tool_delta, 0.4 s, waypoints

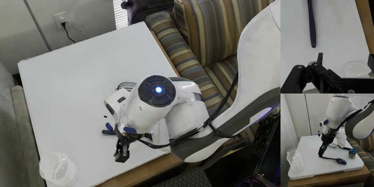R -65 738 230, -29 96 0, -6 -1 -100, 80. Camera 875, 0 88 48, 100 0 0

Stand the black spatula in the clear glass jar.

R645426533502504500501
